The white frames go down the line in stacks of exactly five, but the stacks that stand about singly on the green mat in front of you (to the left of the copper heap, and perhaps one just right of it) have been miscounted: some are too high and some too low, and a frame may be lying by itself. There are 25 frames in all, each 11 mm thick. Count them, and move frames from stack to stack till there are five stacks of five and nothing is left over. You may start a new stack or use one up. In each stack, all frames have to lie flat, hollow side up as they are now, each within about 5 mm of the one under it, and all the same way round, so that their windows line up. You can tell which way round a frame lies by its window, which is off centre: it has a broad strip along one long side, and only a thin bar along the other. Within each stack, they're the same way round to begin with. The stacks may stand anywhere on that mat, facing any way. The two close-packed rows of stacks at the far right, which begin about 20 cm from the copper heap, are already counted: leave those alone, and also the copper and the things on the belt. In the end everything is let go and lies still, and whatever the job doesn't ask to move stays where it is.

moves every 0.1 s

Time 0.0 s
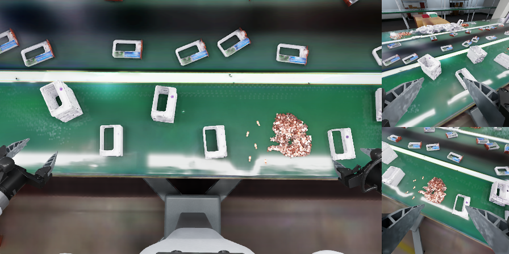C580 R605709270481584551594500535082e612613172 L405708276532559574592501460083e399624167

L500501503498505501500
L500502505497509502500
L498503513493519505500
L498505517490528506500
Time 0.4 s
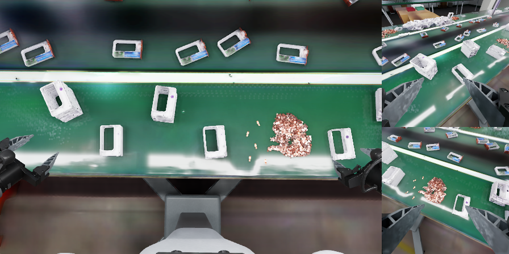C580 R605709270481584551594500535082e612613172 L406709278544566561581500442083e394624176

L496503526490535510500
L496505527490538512500
L497504530492538513500
L497505529493538514500
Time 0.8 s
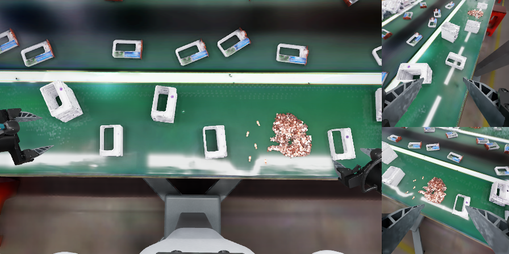C580 R605709270481584551594500535082e612613172 L405712286553582521538500407083e385629202

L498504530496538515500
L498503532498538515500
L499503531500538516500
L500503531503538516500
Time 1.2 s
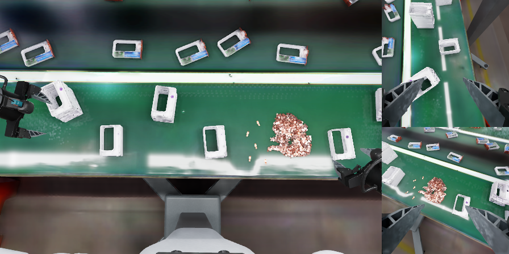C580 R605709270481584551594500535082e612613172 L403714297535593493481500402083e387634226

L500503530505538514500
L499504529506538514500
L499505527508538514500
L500505526509538512500
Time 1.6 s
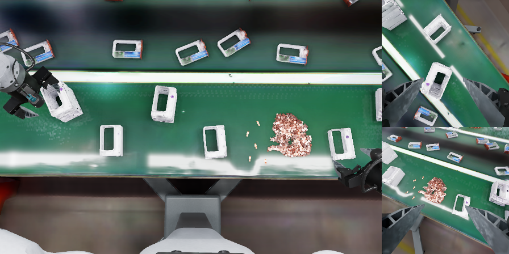C580 R605709270481584551594500535082e612613172 L402716309510599491431500428083e391635238

L501507522509533509500e504495509
L501509519509527507500e502495504
L499510509505515504500
L501512502501506501500
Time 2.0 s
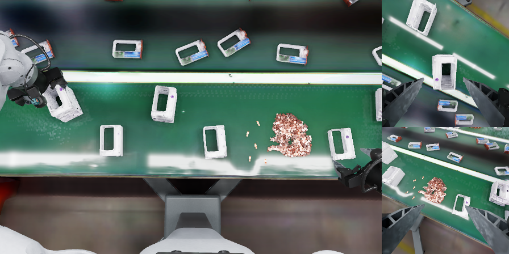C580 R605709270481584551594500535082e612613172 L402720315500600501412501453083e391634240

L500509499
L500504499
hold
hold
L499509499
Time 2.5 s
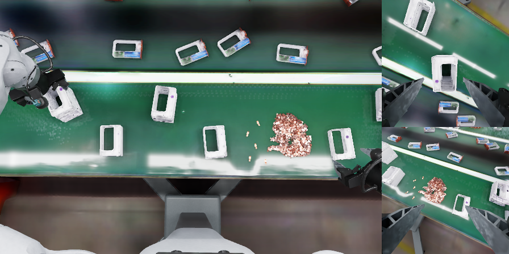C580 R605709270481584551594500535082e612613172 L402722315500600500411500454083e392635241

L499517499
L499528497
L499534498
L499531497
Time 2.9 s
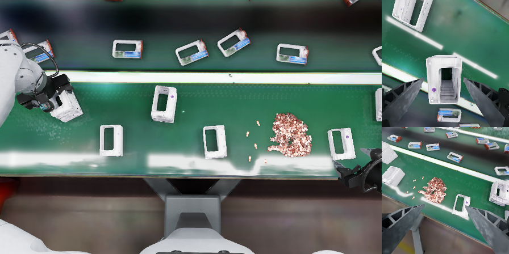C580 R605709270481584551594500535082e612613172 L402732315500600501411501455083e393638243

L500524498
L500512499500500500469
L500504498500500500469
L499501499500500500482
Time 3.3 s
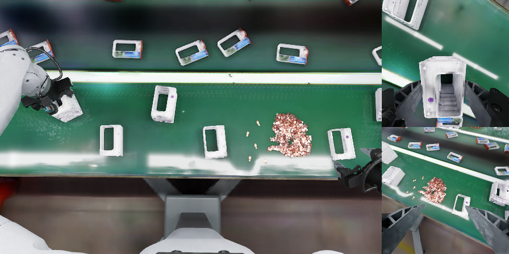C580 R605709270481584551594500535082e612613172 L402736315500600500411500455063e394640244

L500501500500500500489
L500493500500500500489
L499486500500500500489e498490499
L500481501e498488498
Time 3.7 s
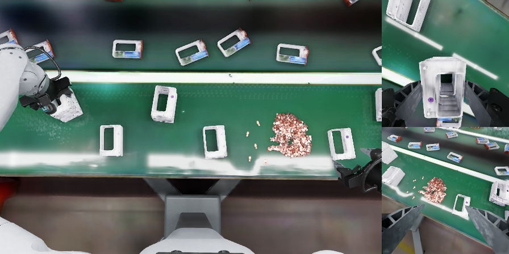C580 R605709270481584551594500535082e612613172 L402733315500600500411500455063e393638243

L500480501
L500488501
L500495501
hold
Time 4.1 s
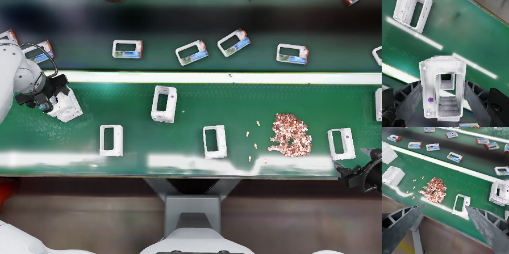C580 R605709270481584551594500535082e612613172 L402729315500600500411500455063e392636242

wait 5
L496500493
L492500486
L480501470
L472502456
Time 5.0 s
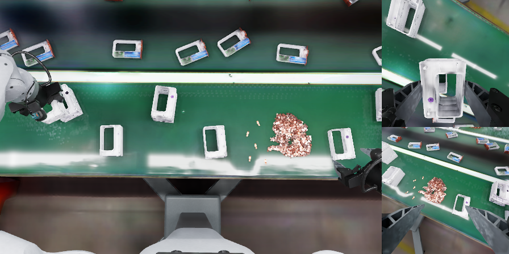C580 R605709270481584551594500535082e612613172 L396729307500600501411501455063e389635235

L468503450
L471504452
L481506467
L489507480
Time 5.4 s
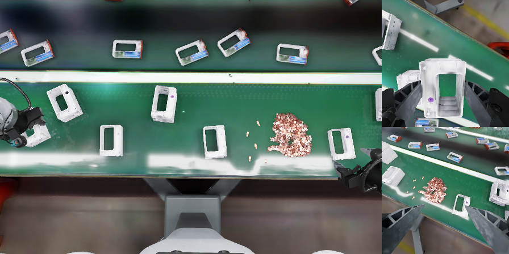C580 R605709270481584551594500535082e612613172 L386731292500600501411501455063e385634220

L492519485
L490530483
L492530486
L496524493
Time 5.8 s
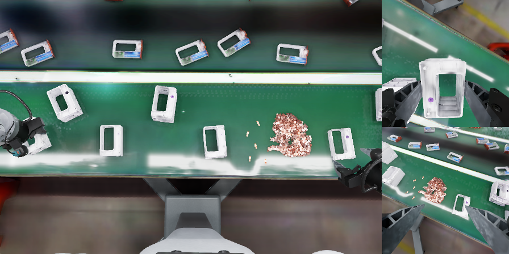C580 R605709270481584551594500535082e612613172 L383740287501600501411501455063e385634220

L499513498
L499505498
hold
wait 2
L499509499
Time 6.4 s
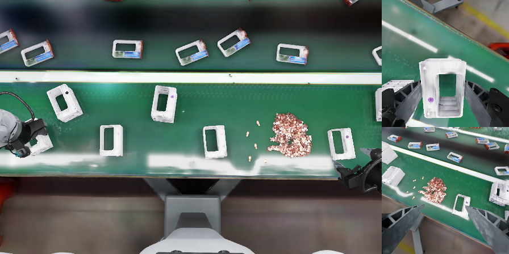C580 R605709270481584551594500535082e612613172 L383743287501600501411501455063e385635221

L500517499
L500520498
L500519498
L499511498
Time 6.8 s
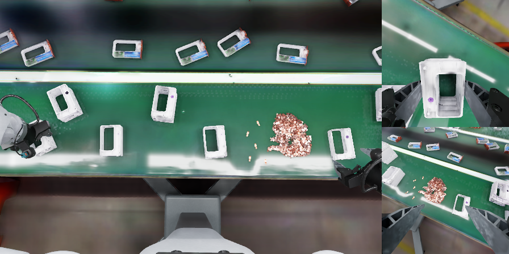C580 R605709270481584551594500535082e612613172 L383750287501600501411501455063e386637224

L500504498
hold
hold
hold
L500501500499499500520
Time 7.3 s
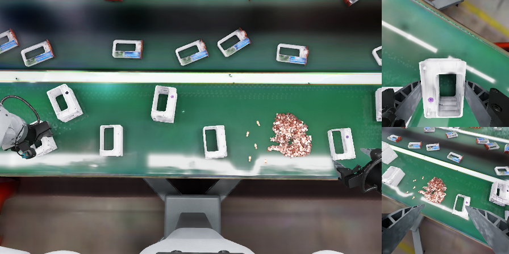C580 R605709270481584551594500535082e612613172 L383750287500600500411501454066e386637225

L500500500499499500520
L500500500500500500513
L500499500
L500492500
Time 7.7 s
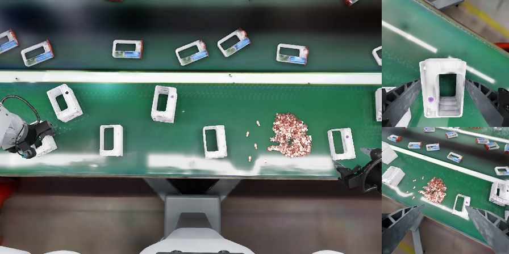C580 R605709270481584551594500535082e612613172 L383750286500600500411500454081e386637224

L500486500
L500471502
L501460503
L510461508502501500500
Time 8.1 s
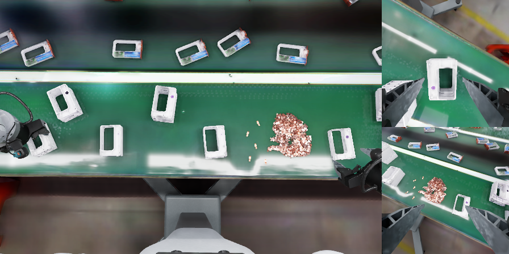C580 R605709270481584551594500535082e612613172 L383739286500600499411499454081e385634220

L519468510502503500500
L536479514501507499500
L547487517501509500500
L559491520501510500500
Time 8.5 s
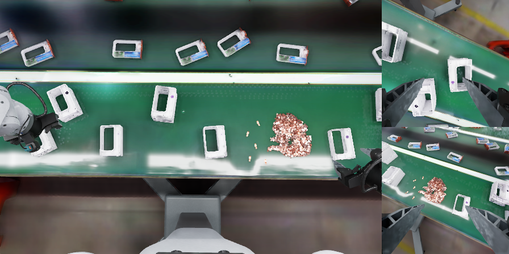C580 R605709270481584551594500535082e612613172 L398731290499600500407499462081e385634221

L563492520501511499500
L564492521500512499500
L562493520500511500500
L563493521501512499500
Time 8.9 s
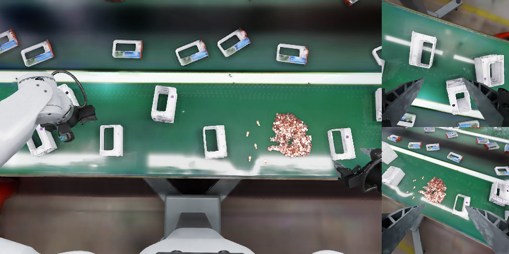C580 R605709270481584551594500535082e612613172 L423729297500600500403499477081e389635234

L563493520501512499500
L563492520500511500500
L564492520500511500500
L563492521501512500500
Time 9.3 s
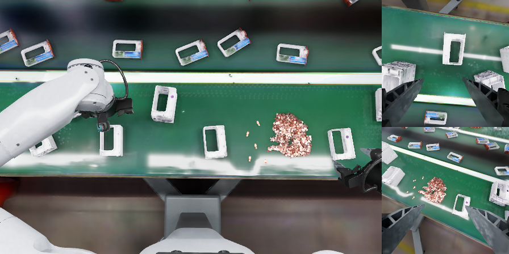C580 R605709270481584551594500535082e612613172 L449726304500600500400500492081e398636251

L562493521501511500500e534495545
L562493520500511499500e538494543
L560493520500511500500
L550497516501509500500
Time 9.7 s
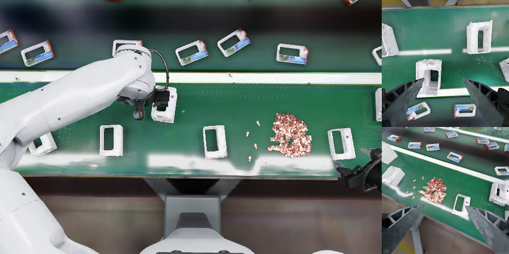C580 R605709270481584551594500535082e612613172 L473724310500600500400500507081e413635266

L542500513501507500500
L523507508500504500500
L511510503
L501507501
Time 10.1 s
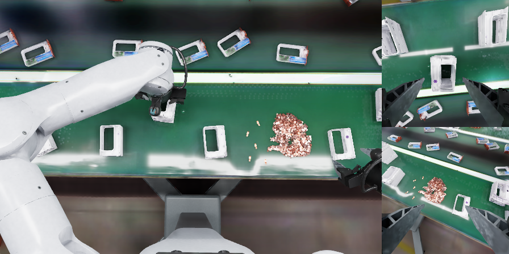C580 R605709270481584551594500535082e612613172 L481726313500600500401500512081e420637271

L501503500
hold
hold
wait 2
L500510500500501500500
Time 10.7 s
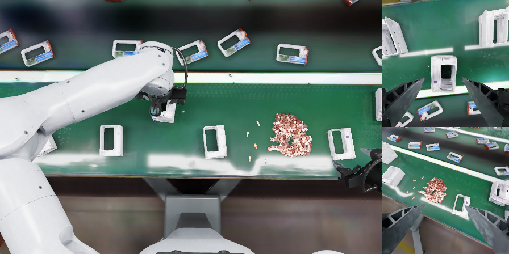C580 R605709270481584551594500535082e612613172 L482727313500600501401500512081e421637271

L500519500
L500524498
L500524499
L500514499499501500470
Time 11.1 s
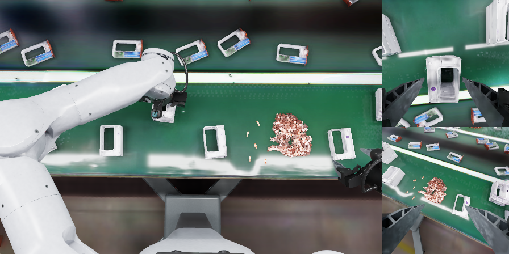C580 R605709270481584551594500535082e612613172 L482736313500600500401500513075e422641272

L500505498499501500470
L500500500500500500483
L500499500500500500489
L500492500500500500489
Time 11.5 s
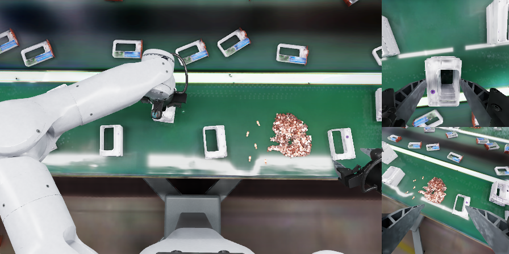C580 R605709270481584551594500535082e612613172 L482736313500600500401500514063e422641272

L500485500500500500489
L501480502
L501479502
L501487502
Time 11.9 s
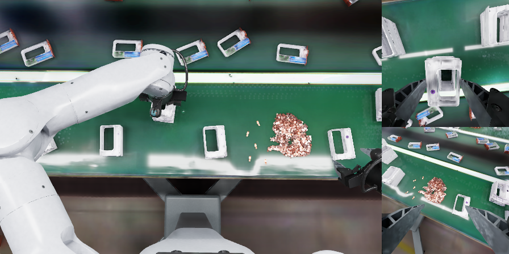C580 R605709270481584551594500535082e612613172 L482730313500600499401500514063e421639271

L500494501
hold
hold
hold
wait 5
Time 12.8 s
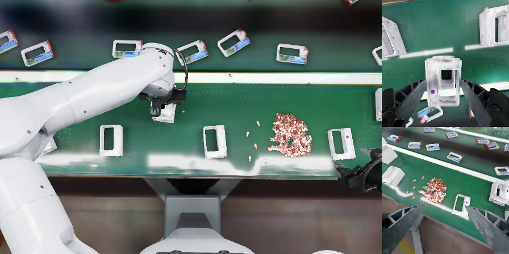C580 R605709270481584551594500535082e612613172 L482729313500600500401500514063e420638271

L495501496
L489501492500499500490
L473502482501496500490
L461503473500495501490
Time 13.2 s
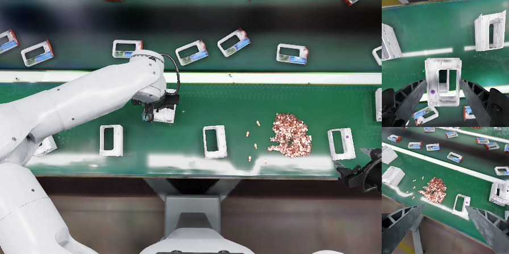C580 R605709270481584551594500535082e612613172 L474729308500600500401500511063e414637266

L450505465499495501490
L446504463500494500490
L444505460500493500490
L445505460500493500490
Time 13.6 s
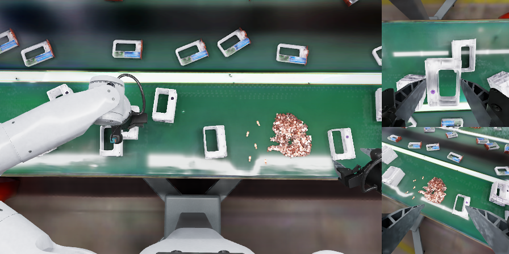C580 R605709270481584551594500535082e612613172 L453730294500600501400500503063e397636250

L454508465499494500490
L462512470499495500490
L480515482
L492516491
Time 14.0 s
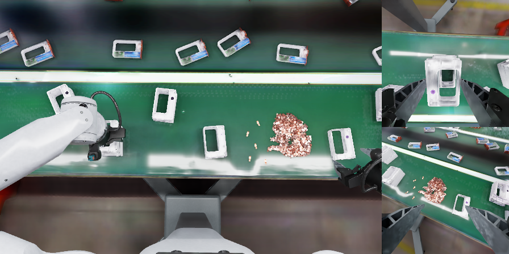C580 R605709270481584551594500535082e612613172 L440735286500600501400500498063e390636236

L498510497
L499505498
L500502499
hold
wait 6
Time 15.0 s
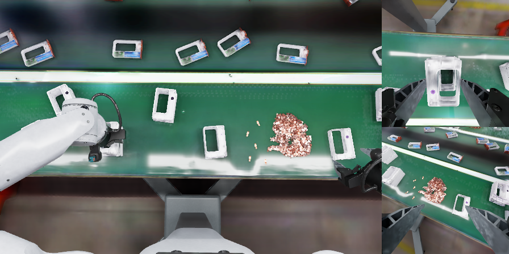C580 R605709270481584551594500535082e612613172 L440736285500600500400500497063e390636237

L499506501
L499512501
L499515500
L500514499
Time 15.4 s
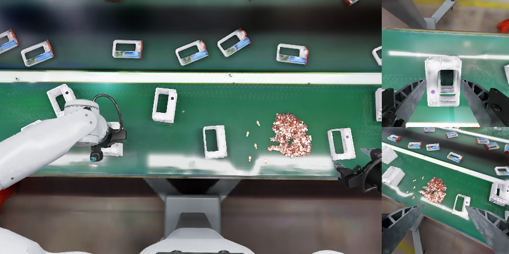C580 R605709270481584551594500535082e612613172 L440740286500600501400500497063e391637238

L500508499
L500503499
hold
hold
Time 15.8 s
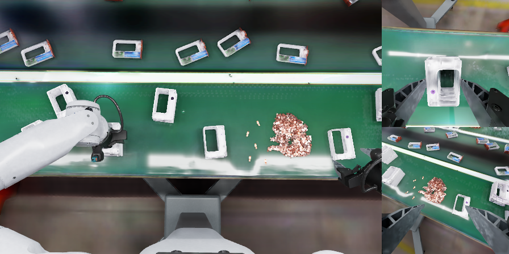C580 R605709270481584551594500535082e612613172 L440742286500600500400500497063e391638239

L499501500500499500520
L499500500500499500520
L500499499500500500513
hold
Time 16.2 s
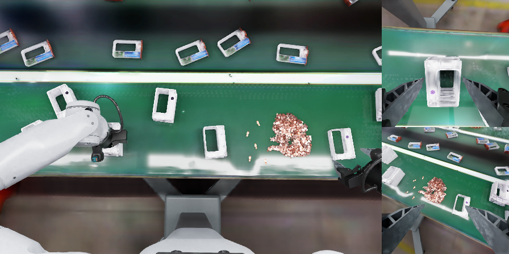C580 R605709270481584551594500535082e612613172 L440742285500600500400500497081e391638238

L500491500
L500484500
L507475502
L514469503
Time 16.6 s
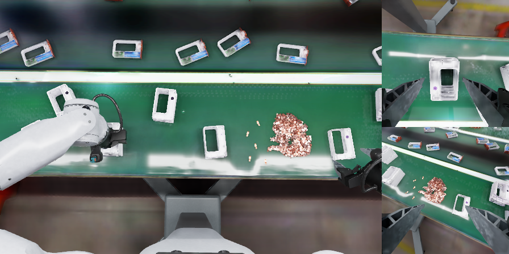C580 R605709270481584551594500535082e612613172 L441736284499600499400499497081e391637239

L536476504
L554487505501499499500
L567495502
L569498502
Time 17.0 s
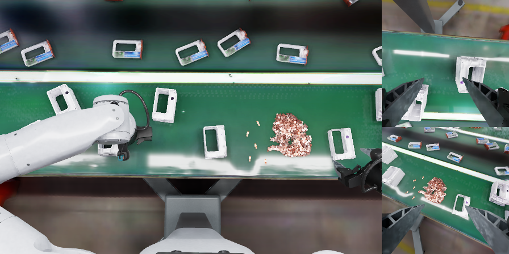C580 R605709270481584551594500535082e612613172 L462731285500600500400500494081e399637251

L571499500500501500500
L570499500
L571499500500500500500
L571500501e559502540
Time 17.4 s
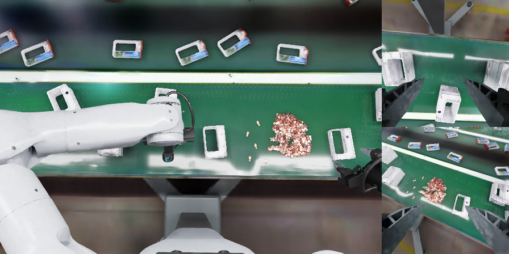C580 R605709270481584551594500535082e612613172 L490731284500600500400500493081e419642269

L571499501e562498535
L568499502501500500500
L558502501
L549504499
